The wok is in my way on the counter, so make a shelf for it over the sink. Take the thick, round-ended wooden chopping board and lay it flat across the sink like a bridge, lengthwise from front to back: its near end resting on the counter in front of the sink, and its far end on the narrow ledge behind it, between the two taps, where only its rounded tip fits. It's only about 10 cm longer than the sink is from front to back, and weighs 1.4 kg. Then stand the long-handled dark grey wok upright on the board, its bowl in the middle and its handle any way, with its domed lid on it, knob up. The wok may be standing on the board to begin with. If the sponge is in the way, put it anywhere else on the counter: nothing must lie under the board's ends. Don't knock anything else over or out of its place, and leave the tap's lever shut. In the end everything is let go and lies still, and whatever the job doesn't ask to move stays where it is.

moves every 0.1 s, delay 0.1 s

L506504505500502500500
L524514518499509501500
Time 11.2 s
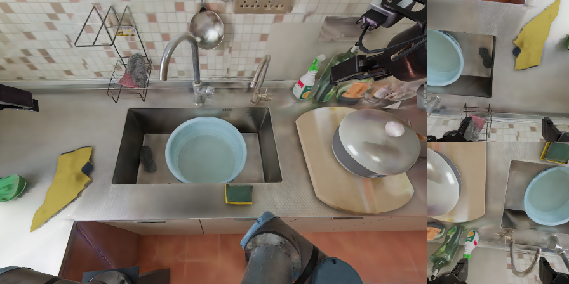C562 R570582332496586550401503488088 L401587314495588547401500489087

L551531535497520501500
L586553551496532502500
L623575558495545502500
L605565546496538502500
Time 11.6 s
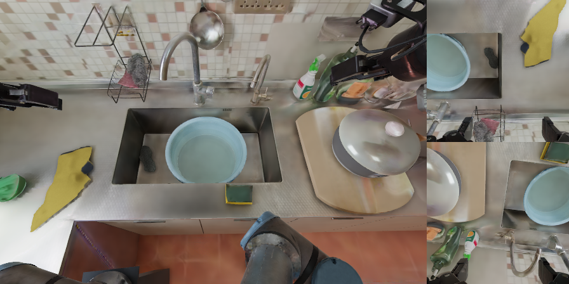C562 R570582332496586550401503488088 L411593322500589546400499503087

L630581539495546502500
L598561524497534502500
L625580514496543502500
L596562506497533502500
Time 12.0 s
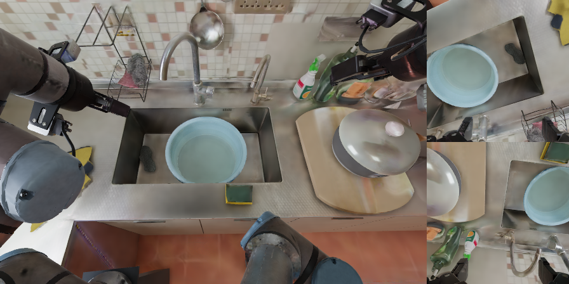C562 R570582332496586550401503488088 L440611333514591540407498537087

L623582492497544502500
L594564489498534501500
L618583471498544501500
L589564474498534501500
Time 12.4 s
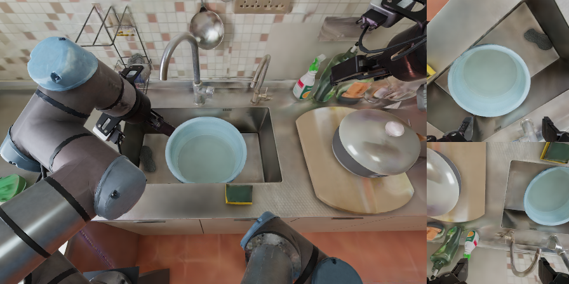C562 R570582332496586550401503488088 L463626334523592532422498562087

L606581454498543501500
L579562461498533501500
L589575443498540501500
L590581428498544500500
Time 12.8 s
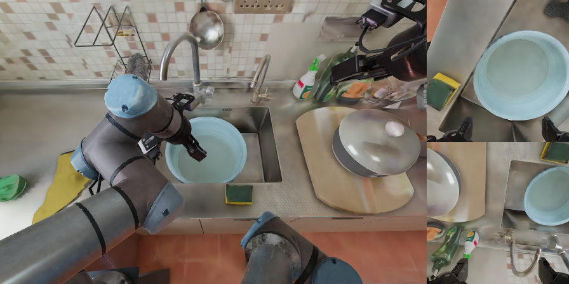C562 R570582332496586550401503488088 L490645325532593521449499586087

L571565439499536500500
L565565432499536500500
L553557435499532500500
L540546444499526500500
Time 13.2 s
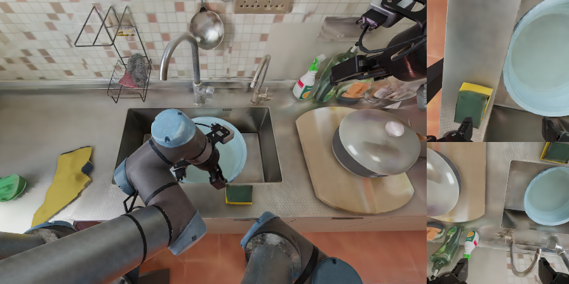C562 R570582332496586550401503488088 L509662310536593508478500598087

L527532460499519500500
L515519475500512500500
L508510487500506500500
L504505493500503500500
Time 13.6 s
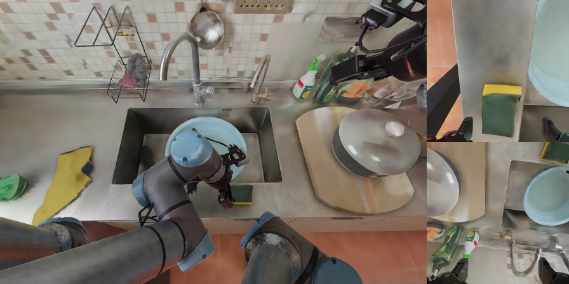C562 R570582332496586550401503488088 L517671299537593501496500600087

L502503497
L501502498
hold
hold
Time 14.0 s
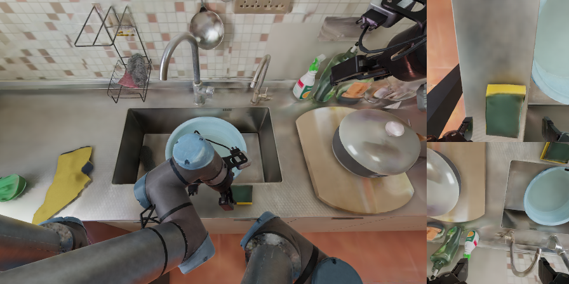C562 R570582332496586550401503488088 L517672298537593501498500600087

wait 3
L504508501
L514529501
L523549500
L524555499
L519544499
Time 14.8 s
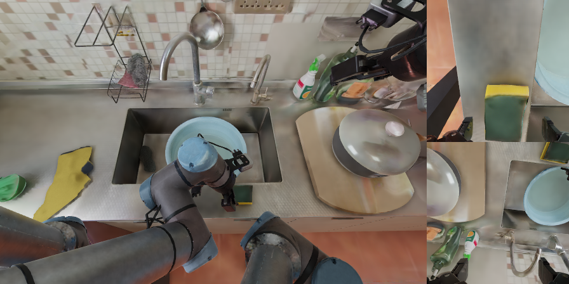C562 R570582332496586550401503488088 L519676298537593500498500600087

L512530499
L507516500
L504508500
L502503501
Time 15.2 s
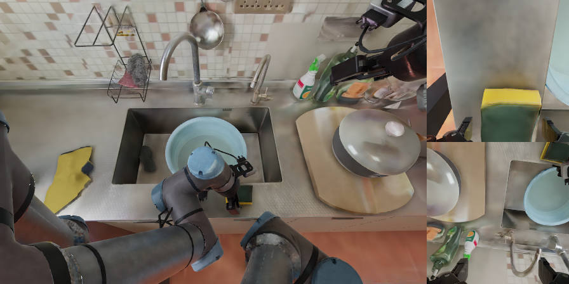C562 R570582332496586550401503488088 L524687298537593500498500600087

hold
hold
hold
hold
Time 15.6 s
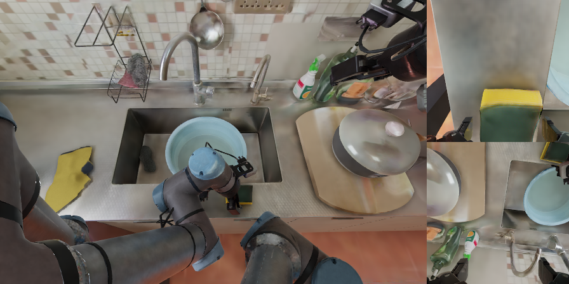C562 R570582332496586550401503488088 L524687298537593500498500600087

L500500500500500500460
L500500500500500500460
L500500500500500500460
hold
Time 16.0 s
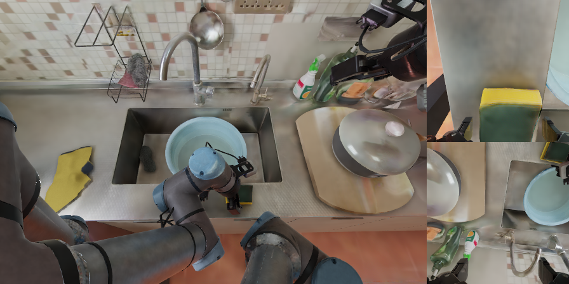C562 R570582332496586550401503488088 L524687298537593501498500600087

L500500500500500500460
L499500500500500500460
L499500499500500500460
L500500499500500500460
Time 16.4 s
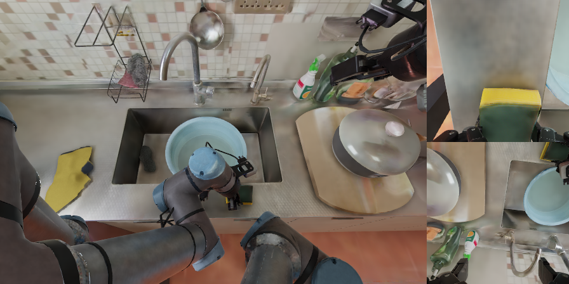C562 R570582332496586550401503488088 L524687298537593501498500600057

L500500499500500500460
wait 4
L499493500
L498486500
L486479500
L474473499
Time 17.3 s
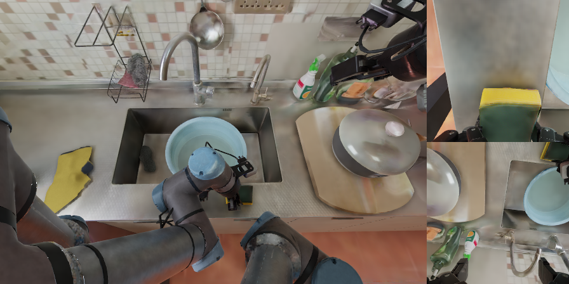C562 R570582332496586550401503488088 L524686298537593501498500600057

L471475499
L472480499
L476485499
L480489499
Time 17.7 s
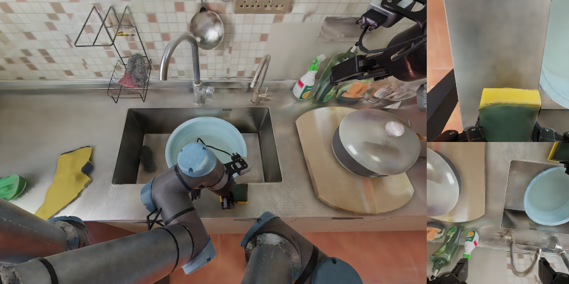C562 R570582332496586550401503488088 L518680297537593501498500600057

L483491500
L485492500
L487493500
L488494500
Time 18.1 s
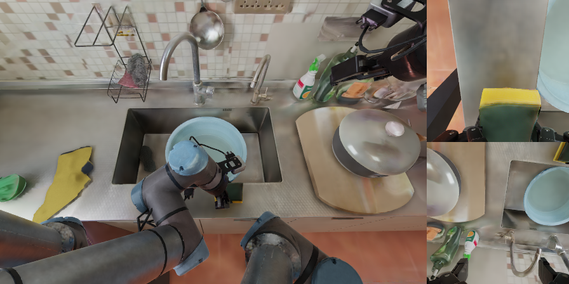C562 R570582332496586550401503488088 L514678297537593501498500600057

L490495500
L491495500
L492496500
L493496500
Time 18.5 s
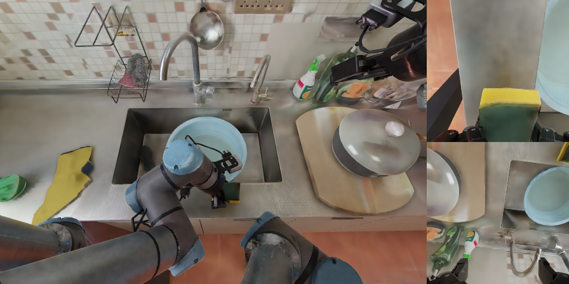C562 R570582332496586550401503488088 L511676297537593501498500600057

L493497500
L493497500
L494498500
L494498500
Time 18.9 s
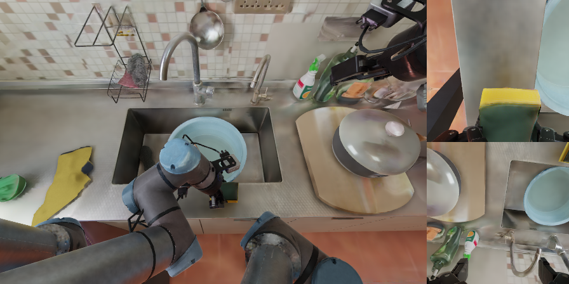C562 R570582332496586550401503488088 L510675297537593501498500600057

L495498500
L495498500
L496498500
L496498500
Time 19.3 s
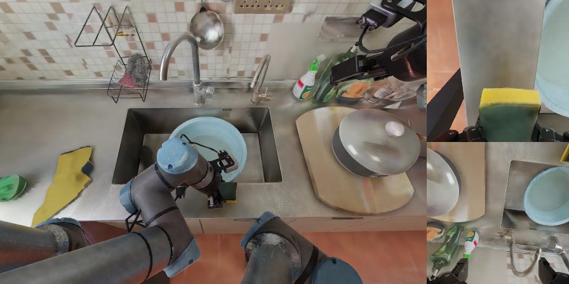C562 R570582332496586550401503488088 L509674297537593501498500600056

L496498500
L496498500
L495498500
L495498500
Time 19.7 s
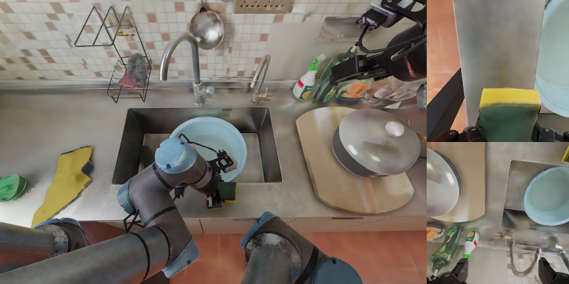C562 R570582332496586550401503488088 L508674297537593501498500600056

L495498500
L496499500
L497499500
L498500500
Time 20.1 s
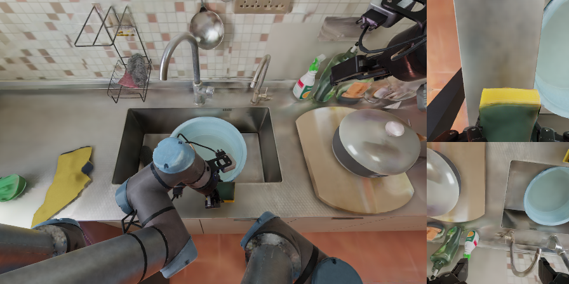C562 R570582332496586550401503488088 L507673297537593501498500600056

hold
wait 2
L490501503
L466503509
L433505515500500501490
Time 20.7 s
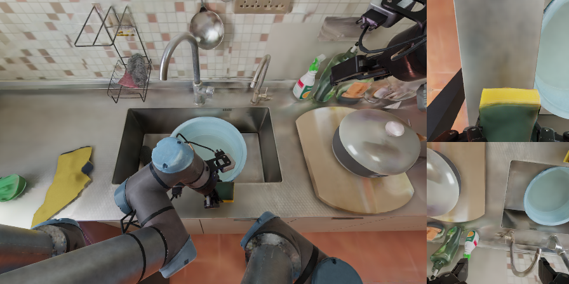C562 R570582332496586550401503488088 L506673297537593501498500600056

L398508516
L371511510
L393510504
L388511493
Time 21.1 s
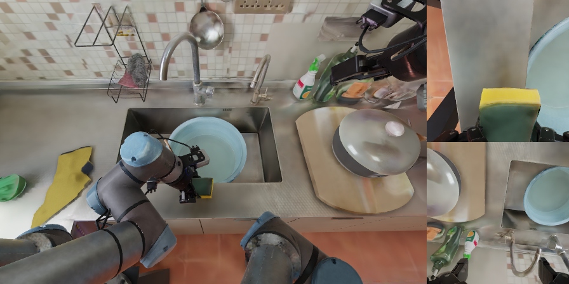C562 R570582332496586550401503488088 L485675300536593501498500600056

L393512483
L399512476500500499490
L418510476
L445507481
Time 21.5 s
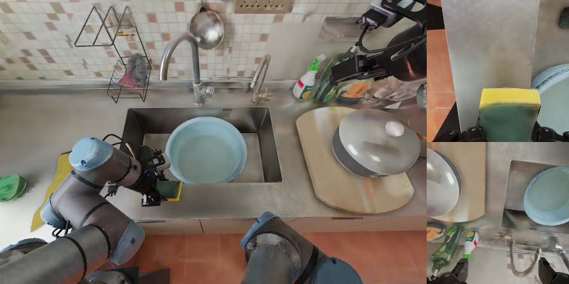C562 R570582332496586550401503488088 L458678298536593501498500600056

L468504488
L484502493
L493501497
L497501499
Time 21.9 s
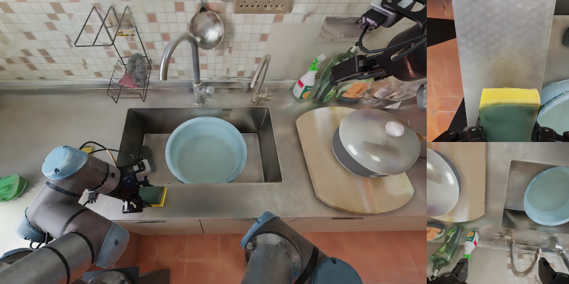C562 R570582332496586550401503488088 L448679294537593501498500600056

hold
hold
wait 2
L504508501
L509522500
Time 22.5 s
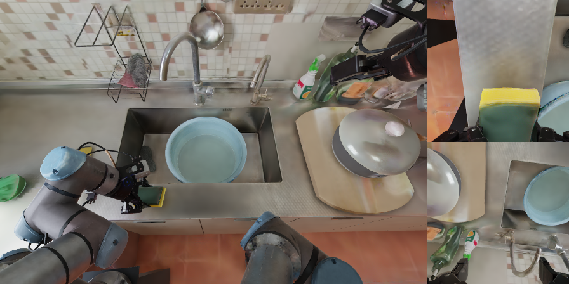C562 R570582332496586550401503488088 L447679294537593501498500600056

L512529500
L510525499
L507518499
L504510499
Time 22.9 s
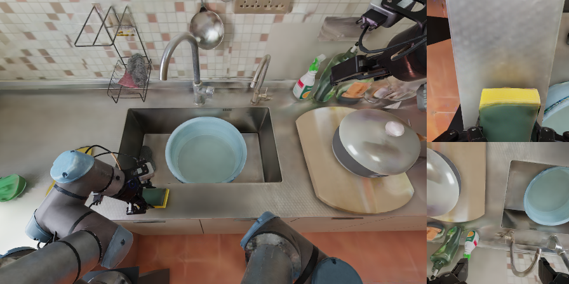C562 R570582332496586550401503488088 L449684294537593501498500600056

L502505500
L501502500
hold
hold
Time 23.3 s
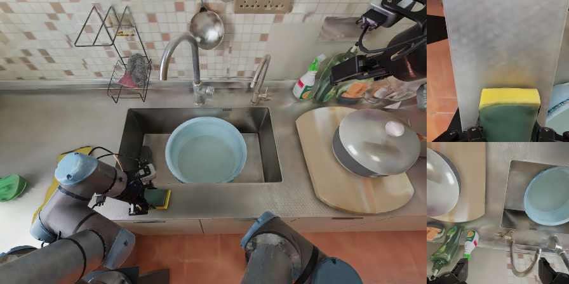C562 R570582332496586550401503488088 L450687294537593501498500600056

L501500500500500500532
L500500500500500500532
L500500500500500500532
L500500500500500500532
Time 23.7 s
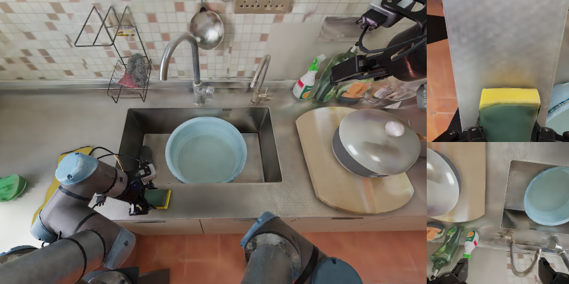C562 R570582332496586550401503488088 L450687294537593501498500600057

L500500500500500500530
L500500500500500500513
hold
hold
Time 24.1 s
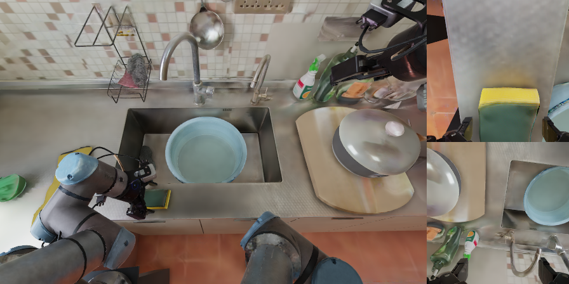C562 R570582332496586550401503488088 L450687294537593501498500600087

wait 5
L498494500
L495488500
L489473501500500499500
L484459502500499498500
L479444506501496495500
L476432510502493491500
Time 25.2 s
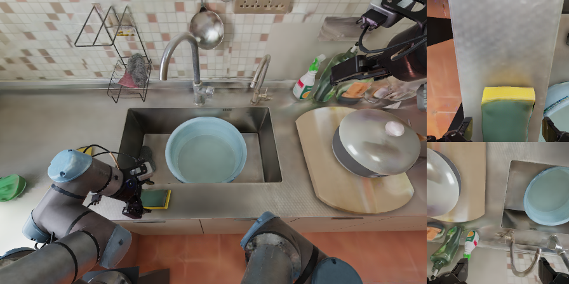C562 R570582332496586550401503488088 L448681294538593500498501600087

L473425514503490488500
L472420518503488485500
L471418520503487483500
L471417521503486482500
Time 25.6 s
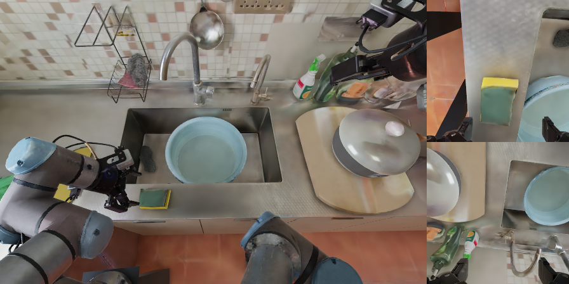C562 R570582332496586550401503488088 L442665297545589505491499600087

L471416522504485481500
L471416522504485481500
L472421521504486482500
L474426520504486483500
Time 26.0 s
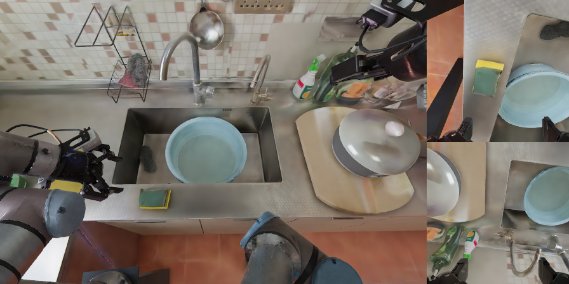C562 R570582332496586550401503488088 L435645302558581513478499598087

L478439516503489486500
L482451513502491489500
L488467509502494493500
L493479506501496496500
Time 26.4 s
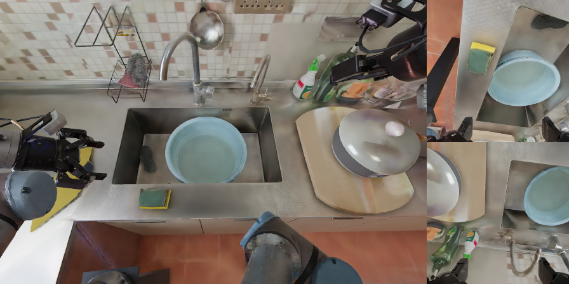C562 R570582332496586550401503488088 L430631305565573521470500595087

L496489503
L498494502
L499496501
L499497501
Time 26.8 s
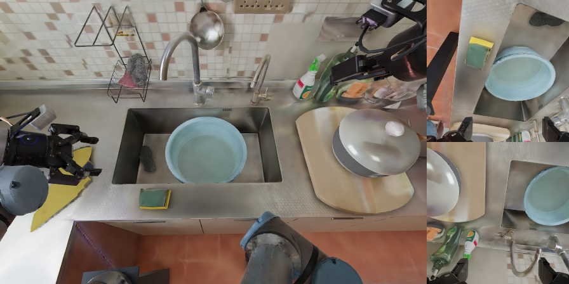C562 R570582332496586550401503488088 L429626307566571523467500594087

hold
hold
hold
hold
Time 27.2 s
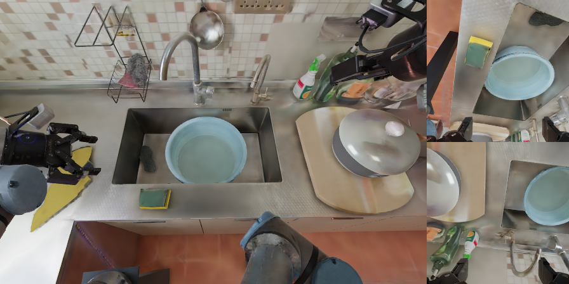C562 R570582332496586550401503488088 L428626307567571524466500594087

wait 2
R504500502499502501500
R514501507498506503500
R531502514495513506500
R552505523492521510500
R575510530489530514500
R597517536486538518500
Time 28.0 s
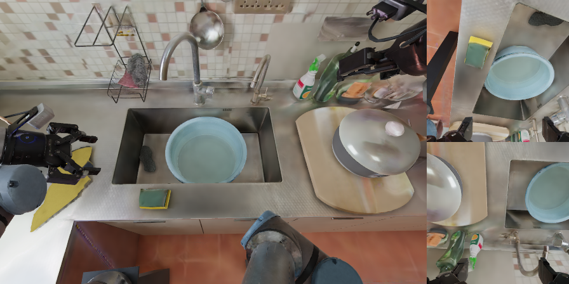C562 R575582335497587548400499494088 L428626307567571524466500594087

R618525539484545520500
R597522530487537516500
R610531529486541517500
R623543525484546518500
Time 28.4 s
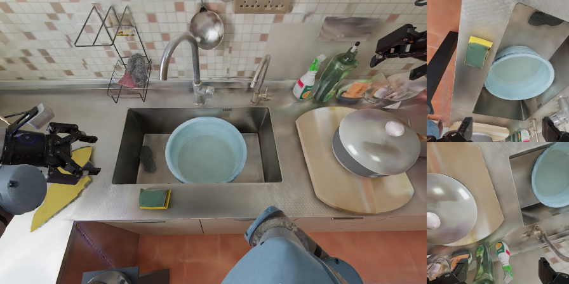C562 R598586344497592539405486526088 L428626307567571524466500594087

R600537518487537515500
R617549515485543517500
R628562509483547518500
R604552505486538514500
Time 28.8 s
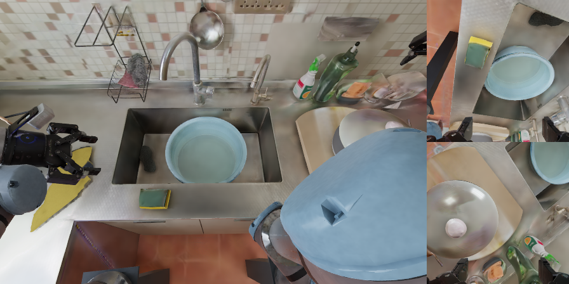C562 R627596350496596527424479562088 L428626307567571524466500594087

R616565499484542515500
R621576491483545515500
R596563491487536512500
R601573484486538512500
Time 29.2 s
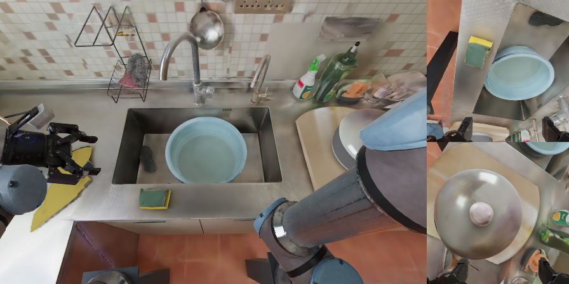C562 R655611351491598517454481587088 L428626307567571524466500594087

R599579478485539512500
R577564481488530509500
R576568477487531509500
R569566476488528508500
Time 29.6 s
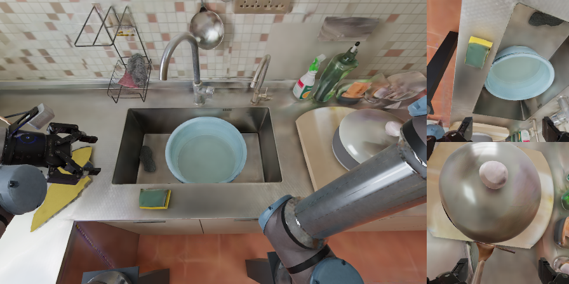C562 R678628348486599509484489598088 L428626307567571524466500594087

R562562476489526508500
R549551479491521506500
R532535485494514504500
R519522490496508503500
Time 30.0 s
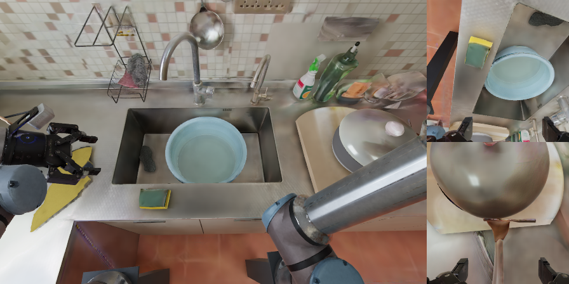C562 R693642342481598503506498600088 L428626307567571524466500594087

R510512495498504502500
R505506497
R502503498
R501502499
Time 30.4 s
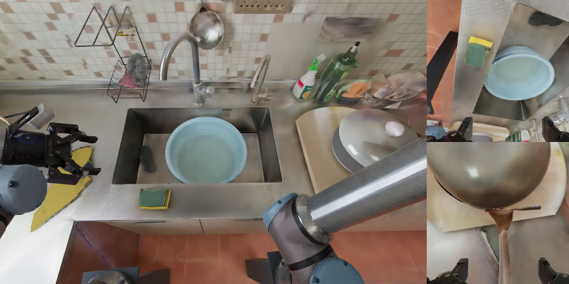C562 R696646341479598502511500599088 L428626307567571524466500594087

hold
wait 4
R496515503500499499500
R489543506500496499500
R484558508500494499500
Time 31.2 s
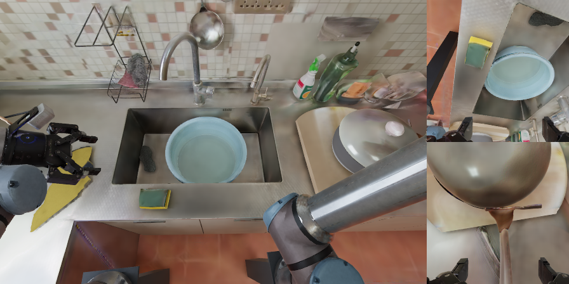C562 R696647341479598502511500599088 L428626307567571524466500594087

R485552507500495500500
R489537505500496500500
R493522503
R496511501
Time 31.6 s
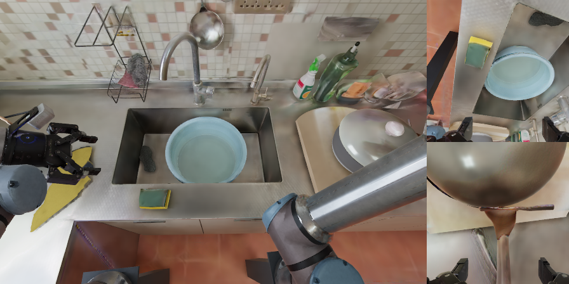C562 R694658342479598501507500600088 L428626307567571524466500594087

R497505501
R498503501
hold
hold
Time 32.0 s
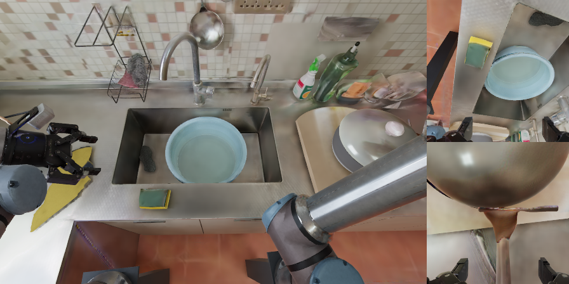C562 R693661342479598501506500600088 L428626307567571524466500594087

hold
hold
R501499500500500500460
R501499499500500500460
